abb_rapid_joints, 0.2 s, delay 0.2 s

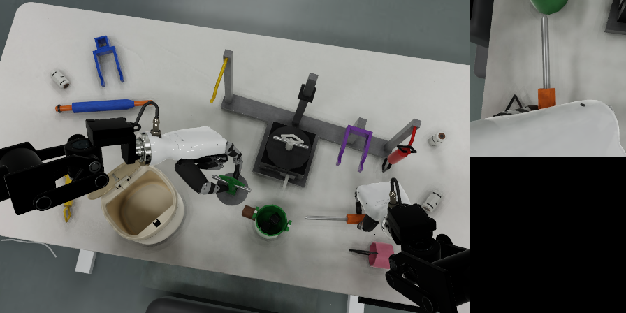R joints 117 -33 -64 112 -47 -14 -17, 331 -248 53, -31 31 -90, 95 10 -29, 18, tips -42 133 183, -43 173 195, -48 131 147, -67 136 137, -87 143 130. L joints -75 40 3 -93 54 -4 -8, 337 8 175, -50 -70 -50, 82 -58 0, 14, tips 17 115 195, 17 167 199, 28 130 154, 49 134 149, 71 139 144. Camera 182 -23 967, 25 4 -97, 16 -99 0
T_ROB_R: MoveAbsJ [117.0,-32.6,-64.1,111.9,-46.8,-14.4,-16.8], vmax, fine, tool0;
T_ROB_R: g_MoveTo 18.3;
T_ROB_R: Set_thumb [-41.7,132.5,182.5];
T_ROB_R: Set_index [-42.6,172.6,195.1];
T_ROB_R: Set_middle [-47.6,131.2,147.2];
T_ROB_R: Set_ring [-67.3,135.6,137.0];
T_ROB_R: Set_little [-87.3,143.1,129.5];
T_ROB_L: MoveAbsJ [-75.2,40.2,3.0,-93.2,53.9,-3.7,-7.9], vmax, fine, tool0;
T_ROB_L: g_MoveTo 14.0;
T_ROB_L: Set_thumb [17.4,115.5,195.2];
T_ROB_L: Set_index [16.6,166.8,198.7];
T_ROB_L: Set_middle [27.7,129.7,154.0];
T_ROB_L: Set_ring [49.1,133.5,148.5];
T_ROB_L: Set_little [70.7,138.8,144.4];

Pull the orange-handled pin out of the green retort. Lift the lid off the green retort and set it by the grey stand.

T_ROB_R: MoveAbsJ [103.4,-31.9,-65.6,111.8,-72.6,-34.0,-28.4], vmax, fine, tool0;
T_ROB_R: g_MoveTo 0.0;
T_ROB_R: Set_thumb [-41.7,132.1,182.7];
T_ROB_R: Set_index [-42.6,172.9,195.1];
T_ROB_L: MoveAbsJ [-71.8,42.7,3.4,-76.6,53.7,-7.3,-18.9], vmax, fine, tool0;
T_ROB_L: g_MoveTo 0.0;
T_ROB_L: Set_index [16.6,166.6,198.7];
